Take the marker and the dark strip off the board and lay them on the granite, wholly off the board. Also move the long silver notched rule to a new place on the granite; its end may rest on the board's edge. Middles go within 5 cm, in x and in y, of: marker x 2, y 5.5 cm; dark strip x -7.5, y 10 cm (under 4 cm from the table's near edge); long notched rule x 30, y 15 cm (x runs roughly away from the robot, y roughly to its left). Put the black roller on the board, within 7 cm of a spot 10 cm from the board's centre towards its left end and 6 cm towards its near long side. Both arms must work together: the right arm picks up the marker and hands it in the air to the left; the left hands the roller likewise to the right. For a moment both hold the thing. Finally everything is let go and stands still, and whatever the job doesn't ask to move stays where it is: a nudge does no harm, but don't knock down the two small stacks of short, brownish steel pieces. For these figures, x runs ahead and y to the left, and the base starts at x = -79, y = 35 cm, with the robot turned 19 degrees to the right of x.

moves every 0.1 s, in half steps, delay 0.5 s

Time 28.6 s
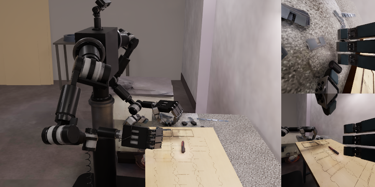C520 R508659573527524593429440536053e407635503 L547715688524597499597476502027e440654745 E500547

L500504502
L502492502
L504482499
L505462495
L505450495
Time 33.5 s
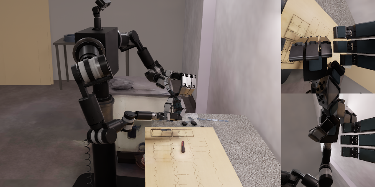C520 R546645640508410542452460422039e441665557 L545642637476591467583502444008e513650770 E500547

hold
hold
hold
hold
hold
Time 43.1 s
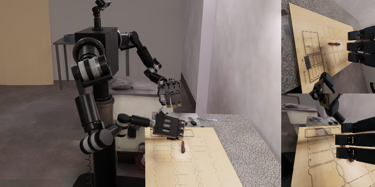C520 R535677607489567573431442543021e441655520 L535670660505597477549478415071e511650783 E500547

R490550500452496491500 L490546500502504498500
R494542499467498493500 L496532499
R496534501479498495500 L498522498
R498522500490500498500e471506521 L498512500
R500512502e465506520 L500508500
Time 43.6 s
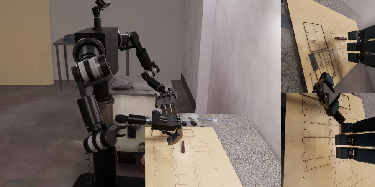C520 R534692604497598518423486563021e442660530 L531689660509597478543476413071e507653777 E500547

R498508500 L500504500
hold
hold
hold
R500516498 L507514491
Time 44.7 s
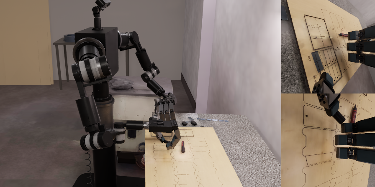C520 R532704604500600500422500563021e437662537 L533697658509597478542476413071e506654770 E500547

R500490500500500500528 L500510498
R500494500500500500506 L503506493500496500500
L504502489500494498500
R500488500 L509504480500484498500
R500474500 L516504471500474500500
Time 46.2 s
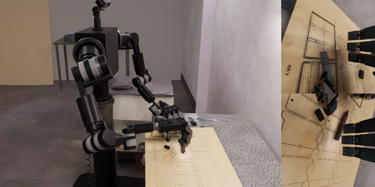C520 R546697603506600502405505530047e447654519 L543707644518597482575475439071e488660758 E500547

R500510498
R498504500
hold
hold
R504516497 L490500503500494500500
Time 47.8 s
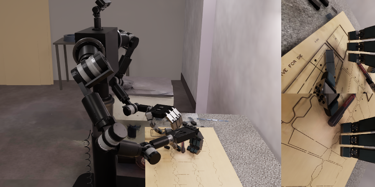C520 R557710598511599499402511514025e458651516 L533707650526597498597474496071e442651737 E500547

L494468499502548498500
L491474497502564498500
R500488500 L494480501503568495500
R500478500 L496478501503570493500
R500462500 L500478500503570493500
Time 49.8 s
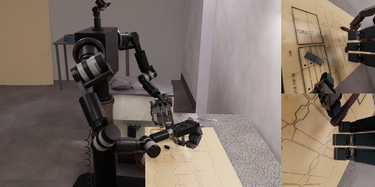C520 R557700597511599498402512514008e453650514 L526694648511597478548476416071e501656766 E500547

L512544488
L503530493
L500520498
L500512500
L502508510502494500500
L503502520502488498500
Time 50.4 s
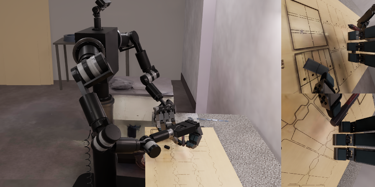C520 R557700597511599498402511514008e454650514 L531706644510597478546476414071e504653755 E500547

L504506542502466500500
L507506556500446502500
L506512564502436502500
L506510562502430502500e303520511
L502510562501428504500e295494457
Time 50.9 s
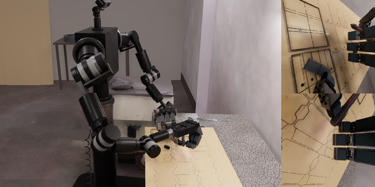C520 R557700597511599498402511514008e453650514 L532706644512597477549474417071e498654754 E500547

L501512561501428504500
L499508545499444506500
L499506533499460506500
L500504516500480502500
L499504504e487490480
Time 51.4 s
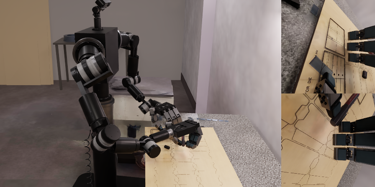C520 R557700597511599498402511514008e453650514 L536707659524596488588473460071e464661764 E500547

Le494496489
hold
L498504502
hold
hold
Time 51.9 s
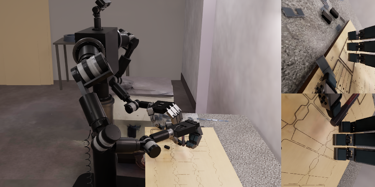C520 R557700597511599498402511514008e454650514 L537707666524597494596476490071e440655750 E500547

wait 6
L501502506
L500502510
L500504512
L500504514
L501496508
L501488504
L499476506500500500496
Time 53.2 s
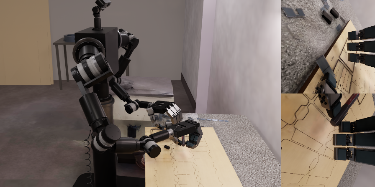C520 R557700597511599498402511514008e454650514 L537707667524597494596476490071e439654750 E500547

L498468510
L492480528499502504488
L487496545495504507487
L486508553495504507500
L486512555495504509500e490500538
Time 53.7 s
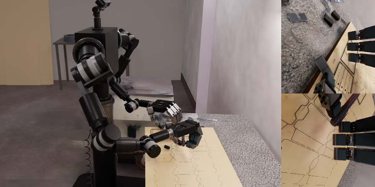C520 R557700597511599498402511514008e453650514 L537705670523597496597476490066e437654753 E500547

L489518536497502507500e494500513
L495524519
L499520504
L502514498
L502506498
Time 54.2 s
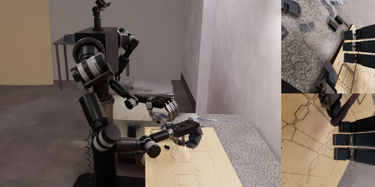C520 R557700597511599498402511514008e453650514 L533704680516598490598482488053e435655761 E500547

hold
hold
hold
L506508497498502500500
L509518493
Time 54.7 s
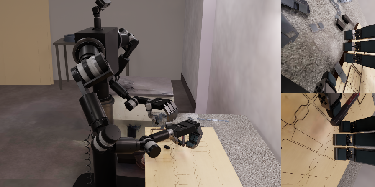C520 R557700597511599498402511514008e454650514 L532708682516598491598483487053e435655762 E500547

L505520495
L502520498
L503514491500500500489e506500475
L505506483500500500489e503498469
L506502487500500500477
L509500495500500500476
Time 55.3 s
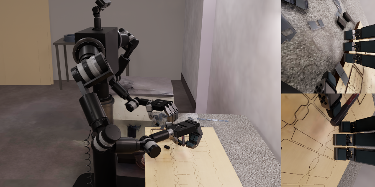C520 R557700597511599498402511514008e454650514 L533711681516598490598483486053e437656761 E500547

L506500499
hold
hold
hold
L500492502
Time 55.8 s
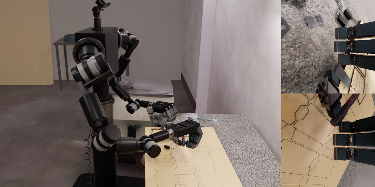C520 R557700597511599498402511514008e454650514 L535713679516598489598483487018e439656757 E500547

L501486504
L503474508
L504466512
L502474510
L501484506
L501492504
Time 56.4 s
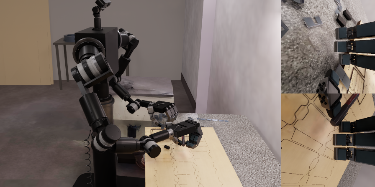C520 R557700597511599498402511514008e454650514 L536711680516598489598483487017e439656758 E500547

hold
hold
hold
R496494501497498492500 L493502509502498500500
R490486502494496485500 L489502520506496499500
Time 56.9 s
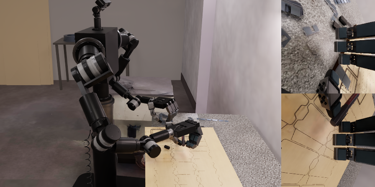C520 R557700597511599498402511514008e453650514 L536705682516598489598483487017e436655760 E500547

R484470500489492469500 L479504536510494498500
R478458501485488456500 L473506549514492498500
R474452502482486450500 L471510551514492500500
R474450502480486448500 L473514549512492500500
R472450502480486448500 L481526537508494499500
R472452502482484448500 L491534524
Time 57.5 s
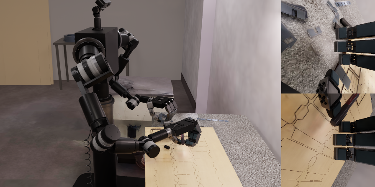C520 R555696597525597494404525510008e452650513 L534706686517598494598482489017e432654761 E500547

R474452500482484448500 L498530512
R474450502482486448500 L499524506
R474452502482486450500e496502501 L500516502
R474454502483486452500e496502503 L500508500
R482466501487492466500 L498498500502498500521
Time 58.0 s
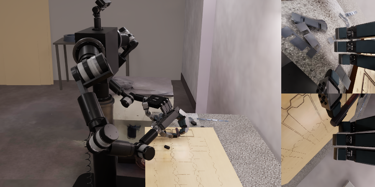C520 R548683598568572485427567489008e450648510 L528712697518598505598483493017e425649763 E500547

R488480502493494479500 L496490501502498500521
R496492501497496490500 L498492500
hold
hold
hold
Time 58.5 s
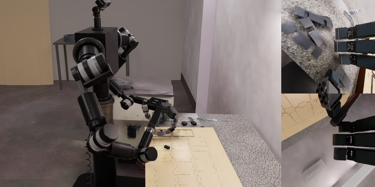C520 R541671599593533487464588470008e450648509 L528715698518598505598482493033e426650762 E500547

hold
R497494507497500494500 L500488500
R492488513497498490500 L500476500
R486480526493494483500 L503454493498502502500
R479472538490492473500 L504434487495504505500
R473466549489490467500 L507418469492506511500
R470460555488490463500 L511410452489506518500
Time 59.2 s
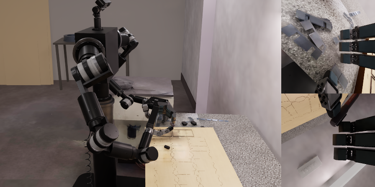C520 R541670599595527487470590467008e451647509 L528713698518598505598482494037e425649763 E500547

R470458557486490462500e513510518 L519404440485508521512
R470458557486488462500 L522400430481512523512
R470460557486488462500 L524400430482512525500
R470460557486490462500 L524400430481512523500
R475464550487492468500 L526400429481512523500
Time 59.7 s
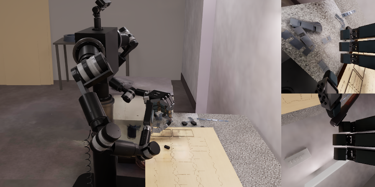C520 R535662609600501492496590457008e454648511 L529694691508600497599492491037e430651771 E500547

R478468542490492471500 L525400425482512525500
R484478529493494479500 L525400425481512523500
R489486520494496487500 L521398426480512525500
R495492509497498494500e495506507 L512424433481510523500e608474463
Re489508508 L503448439481508521500e574478469
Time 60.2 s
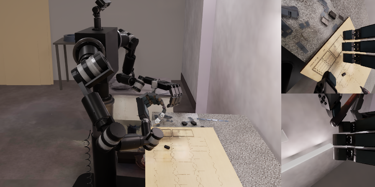C520 R528651625594466505531579448008e460649514 L533666671481596477597514479049e464659785 E500547

L493490457488506514500
L483518468492506511500
L483524480493504509500
L488520490497502505500
L493510495e505498505
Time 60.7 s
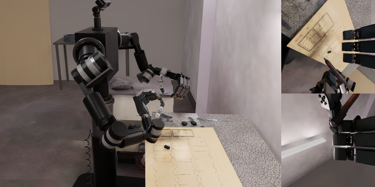C520 R525646629589456509542573446008e462649515 L537645652457583464589531465049e497657779 E500547

Le513494508
hold
hold
hold
L496510499
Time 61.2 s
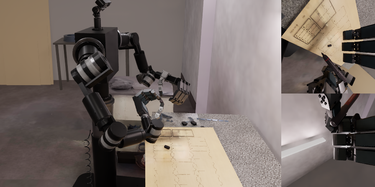C520 R525646629589456509542573446008e461649516 L533649646449577461585535460049e496658776 E500547

L491518495
L485528492
L480536491
L480532491
L484526490
L489516492
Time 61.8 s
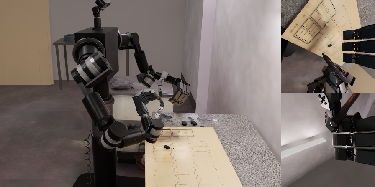C520 R525646629589456509542573446008e461649516 L532650646450578462585534460049e495658776 E500547

L493510495
L501506496500500500481
L507504495500500500481
L508504497500500500482
L506502499500500500480
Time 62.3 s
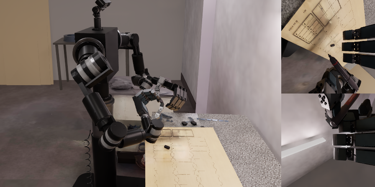C520 R525646629589456509542573446008e461649516 L528658643450578461585534460049e486661773 E500547

hold
hold
hold
hold
L496494503498500500539
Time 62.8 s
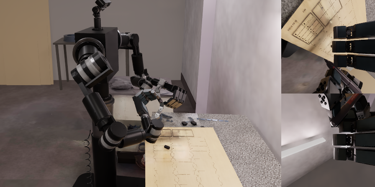C520 R525646629589456510542573446008e461649516 L529659643451578462585534460010e485661772 E500547

L491490507500500500539
L495494505500500500510
hold
L496502499494498503500
L491502497489496506500
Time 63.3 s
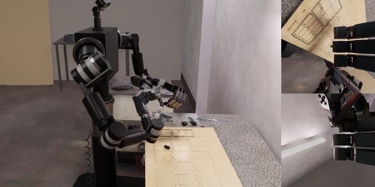C520 R525646629589456510542573446008e461649516 L530659643451578461585534460038e484661772 E500547

L487508492483492507500
L484514488479492509500
L486514490483494509500
L491508491489496506500
L495502495494498503500
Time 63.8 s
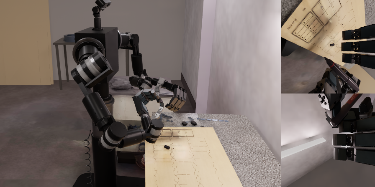C520 R525646629589456509542573446008e461649516 L528658643450575457585534460047e478662769 E500547

hold
hold
hold
hold
L500502500500500500482
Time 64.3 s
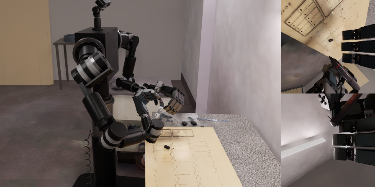C520 R525646629589456510542573446008e461649516 L526660641449566445585533460048e458661760 E500547

L500502500500500500482
L500500500500500500483
L502500500500500500480
hold
hold
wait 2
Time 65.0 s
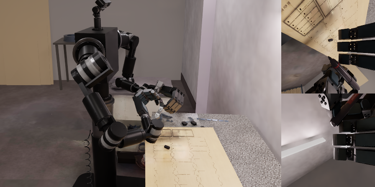C520 R525646629589456510542573446008e461649516 L526660641449566445586533460010e457661759 E500547

R502504498500500500532
R503506495500500500532
R497504494500500500507
R489504494
R478506487
R470508478
R467512459 L505500509508502497500
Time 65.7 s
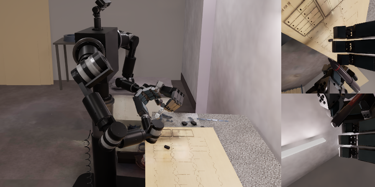C520 R525647629589456509542573446041e461649515 L526661641449566446586534460008e457661759 E500547

R467512444 L511498521513506494500
R471512430 L522496539526508488500
R475512419 L529496554540508482500
R483512426 L531506558541490480500
R486510435 L530512552538472482500
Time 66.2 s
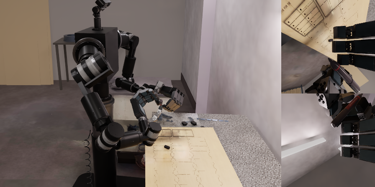C520 R520649623589456509542573446038e456647511 L526661642448567447585534461008e464661763 E500547

R489506455 L519518542532454485500
R491504471 L516524538530442483500
R496502486 L512526537528440483500
L512526539528440483500
L513532543528442484500e398482415
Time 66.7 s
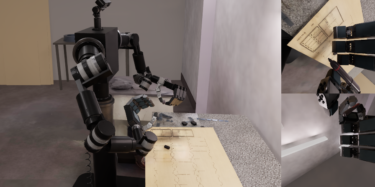C520 R513651604589456510542573446038e449642502 L532662654461587471591533476008e484660776 E500547

L513536545528446484500e427478424
L513556555524456486500
L512572563519462489500
L513586573519466489500
L514588575517470489500
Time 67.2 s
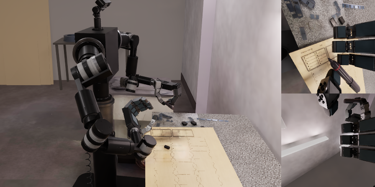C520 R512652601589456510542573446038e447640500 L537670664490598482592516536008e462661759 E500547

L512590575515470492500
L511590571515470492500
L511584555513478494500
L508578541509484495500
L503560522506492497500
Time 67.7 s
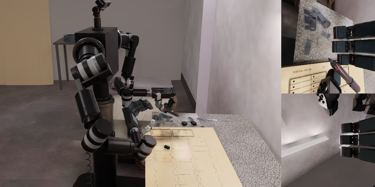C520 R512652601589456510542573446038e447640500 L541694684504600501571497570008e456658748 E500547

L501542506
L500524502
L500510502
L500498498500500500530
L499490496500500500530
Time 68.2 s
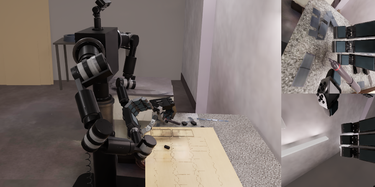C520 R512652601589456510542573446038e447640500 L542713695507599510559487580008e459657742 E500547

L500494498500500500508
hold
hold
hold
hold
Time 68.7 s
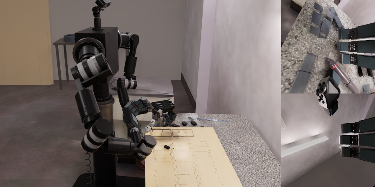C520 R512652601589456510542573446038e447640500 L543715695508599510559487580038e461656740 E500547

L500488500
L500474500
L492452511500504500500
L486434525500510500500
L469428549498520498500
L455430572498530500500
L450436581500534500500
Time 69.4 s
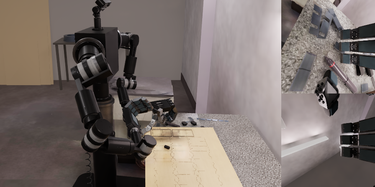C520 R512652601589456510542573446038e447640500 L543712694508599510559487580037e459657746 E500547

L450440581500534500500
L463458560500526502500e491470627
L476474538500516500500e493474582
L489488520500508500500
L499498506
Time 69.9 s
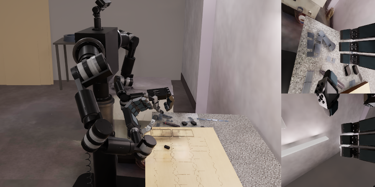C520 R512652601589456510542573446038e447640500 L534692709511599508574487566037e452659773 E500547

hold
hold
hold
hold
hold
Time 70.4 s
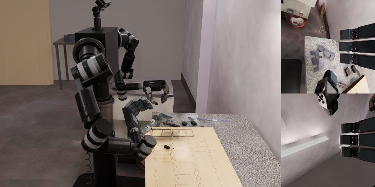C520 R512652601589456510542573446038e447640500 L529686718511599507583487555037e451655797 E500547

hold
hold
hold
hold
hold
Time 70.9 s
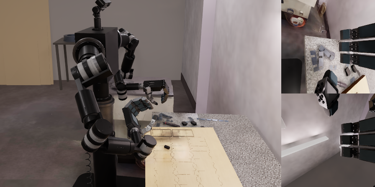C520 R512652601589456510542573446038e447640500 L529686718511599507583487555037e451655797 E500547

hold
hold
hold
